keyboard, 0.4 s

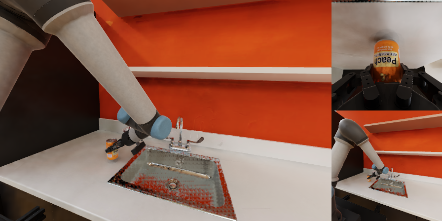R -267 314 589, -80 57 22, -27 0 -96, 53. Camera 385, 1 17 99, 100 -5 0

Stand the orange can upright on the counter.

> f4 x40
